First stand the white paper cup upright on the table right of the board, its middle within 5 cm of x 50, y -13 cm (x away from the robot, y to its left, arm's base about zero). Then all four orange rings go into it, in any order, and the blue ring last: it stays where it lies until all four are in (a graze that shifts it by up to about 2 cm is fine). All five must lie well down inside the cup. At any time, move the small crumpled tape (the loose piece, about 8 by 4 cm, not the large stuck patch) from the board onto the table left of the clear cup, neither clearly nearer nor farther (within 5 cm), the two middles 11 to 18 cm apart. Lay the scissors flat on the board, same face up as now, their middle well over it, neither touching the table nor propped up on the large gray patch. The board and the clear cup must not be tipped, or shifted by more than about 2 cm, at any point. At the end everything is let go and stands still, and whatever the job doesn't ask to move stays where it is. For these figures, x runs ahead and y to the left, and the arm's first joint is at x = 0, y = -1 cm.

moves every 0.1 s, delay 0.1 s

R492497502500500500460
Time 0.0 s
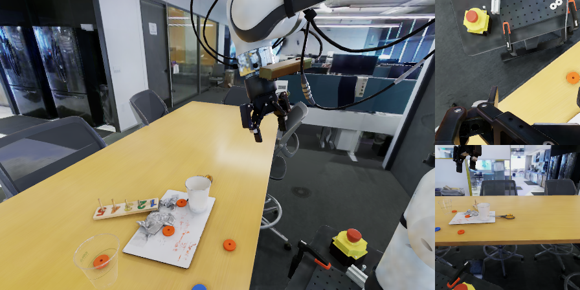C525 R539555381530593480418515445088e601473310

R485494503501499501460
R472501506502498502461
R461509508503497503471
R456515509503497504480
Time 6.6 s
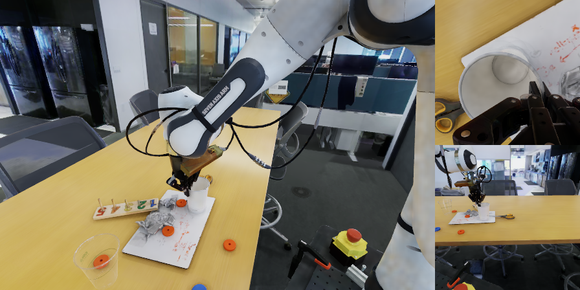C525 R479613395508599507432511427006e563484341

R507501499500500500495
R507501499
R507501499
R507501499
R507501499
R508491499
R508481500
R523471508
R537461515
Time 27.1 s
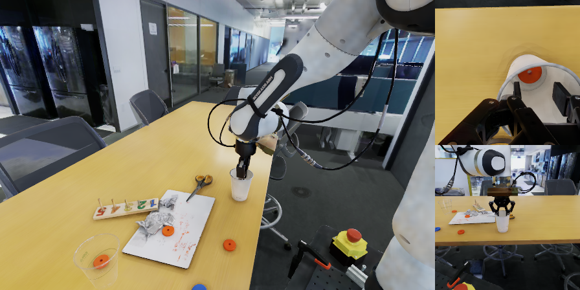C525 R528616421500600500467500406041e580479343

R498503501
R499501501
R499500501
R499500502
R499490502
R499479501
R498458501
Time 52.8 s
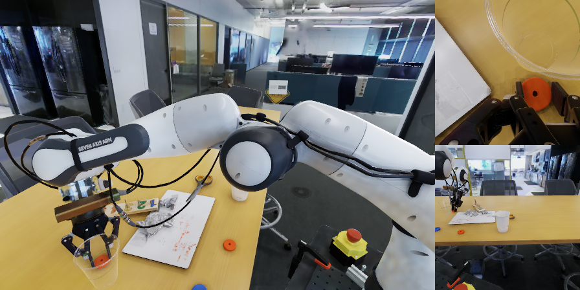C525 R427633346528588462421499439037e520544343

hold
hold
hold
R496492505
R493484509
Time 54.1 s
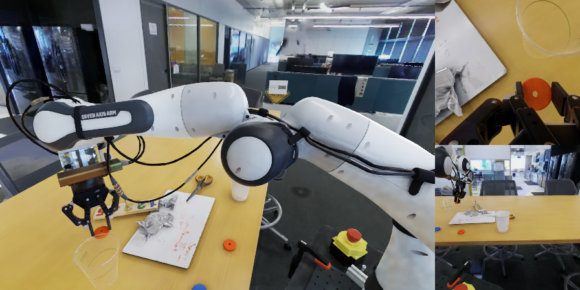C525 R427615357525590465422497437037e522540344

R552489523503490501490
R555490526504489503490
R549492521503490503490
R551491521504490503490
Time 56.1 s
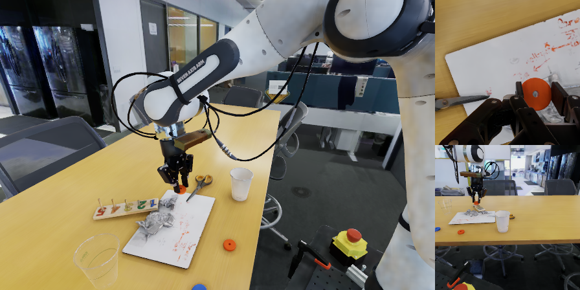C525 R475605391517597482446494416037e558490347

R545498517506488505490
R549498519506487506490
R542498515506489505490
R543498515506489505490
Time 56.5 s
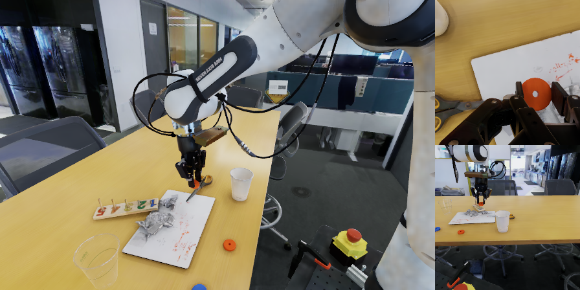C525 R485604398513598486451494413037e565485345

R544498516506488505490
R547499518506487505490
R541499514505489504490
R542499515505489504490
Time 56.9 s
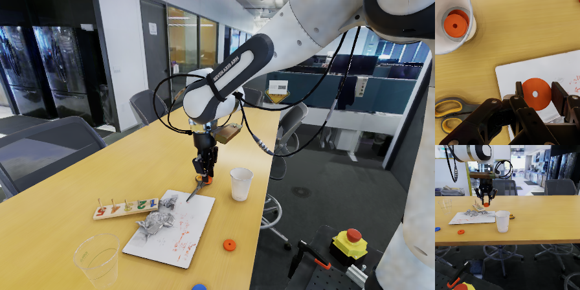C525 R497604406509599490458495409037e571481342

R542499515505489505490
R545499517505488505490
R538500512505490504490
R537500511504490504490
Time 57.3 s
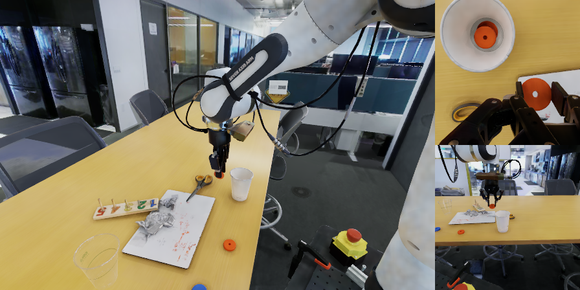C525 R507603412507600493464496407037e575479341

R534500509504490504490
R532500509504490505490
R529500507504491505490
R525500505503492504490
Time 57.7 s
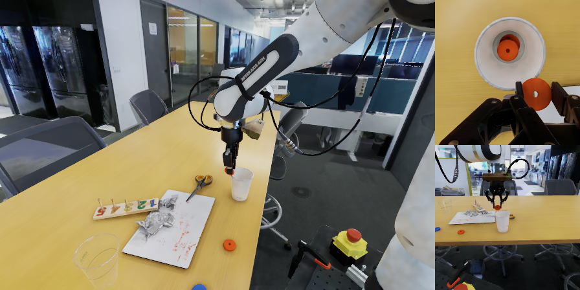C525 R517603418504600496470498405037e579478339

R517500500503494503490
R514500498502494503490
R512501497502494503490
R512501498502494502490
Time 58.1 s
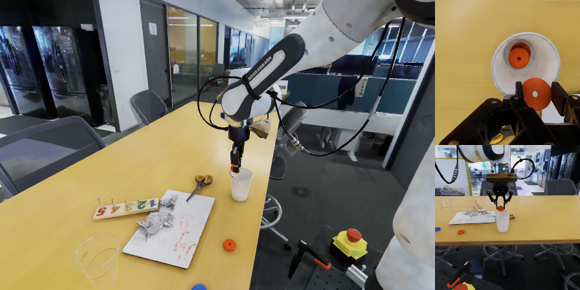C525 R522603421503600497472498404037e581477338

R513501499502495502490
R513501499502495502490
R513501499502495502490
R511501498502495502490
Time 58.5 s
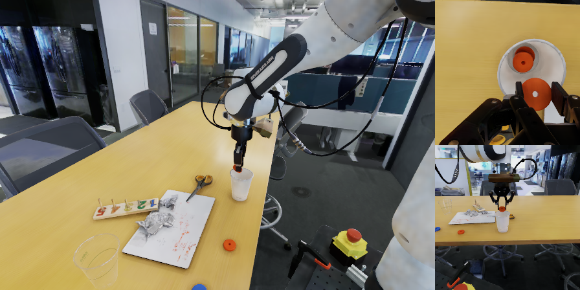C525 R524603422502600497473498404037e582477338

R509501496502495502490
R506501495502495502490
R504501494502495502490
R504501494502496502490
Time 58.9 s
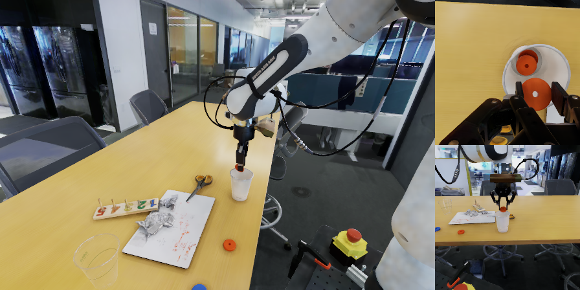C525 R526603423502600498474498404037e582477338

R504501493502496502490
R504501493502496502490
R504501493502496502490
R504501494502496502490
R504501494502496502490
R504500494502496501490
R503500495502497501490
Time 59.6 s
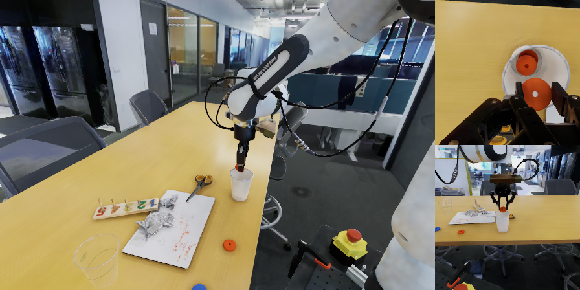C525 R527603423501600498475499403037e583477338

R503500495501497501490
R502501495501497501490
R502501495501497501490
R502501496501497501490
R502501496501497501490
R502501496
R502501496
R502501496
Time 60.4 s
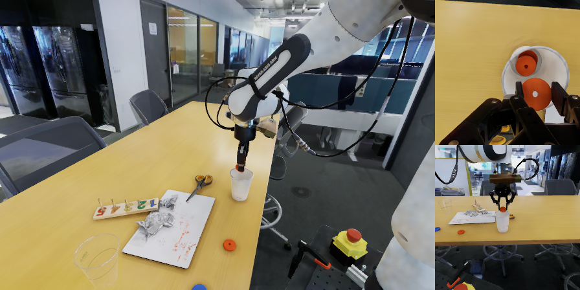C525 R527603423501600499475499403037e583477337

R502501496
R501500496
R500499497
hold
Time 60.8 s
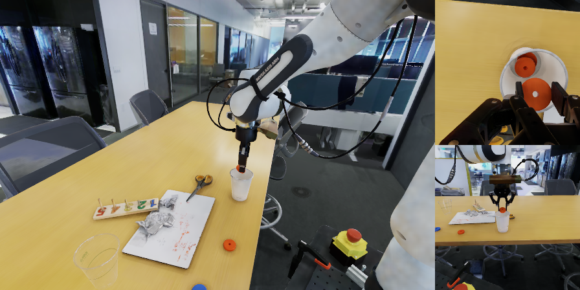C525 R528603422500600499477499403037e583476337

hold
hold
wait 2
R500510501
R500518501
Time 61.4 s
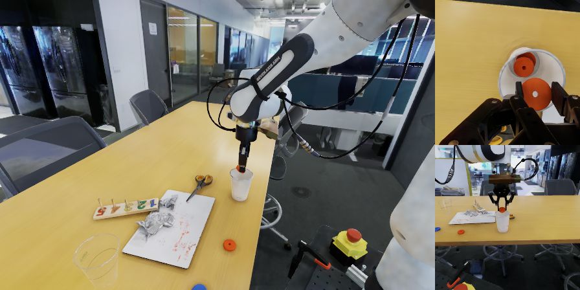C525 R527603421500600500478500403037e584476336

R500531501
R499541502
R499540503
R498536504
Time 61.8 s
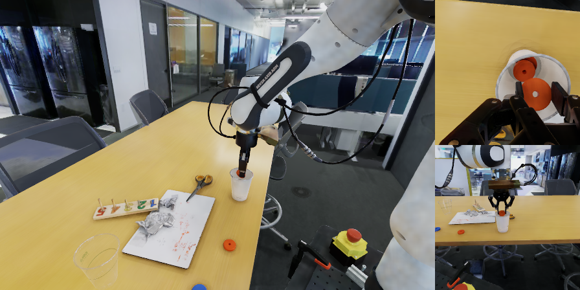C525 R528609421499600500478500403037e582477338

R498523504500500499514
R499513504500500499505
R499506504500500499505
R499503504
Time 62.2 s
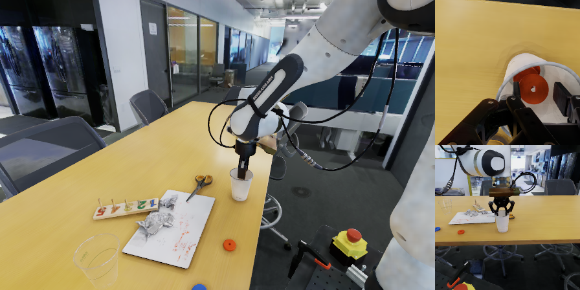C525 R528616421499600499477499403042e580479343

R499503504
R499503504
R499503504
R499503504
R499503504
R499503504
